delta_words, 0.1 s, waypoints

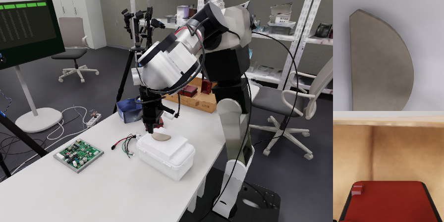R 320 632 1467, 0 100 0, 85 0 -52, 73. L -58 541 742, 6 100 -3, -32 -1 -95, 67. Camera 745, 0 53 85, 100 0 0

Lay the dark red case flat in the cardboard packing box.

R left 12 up 7 near 16 tipaway 9 tipright 6 close 41 L left 1 cw 1 tipleft 1 open 1
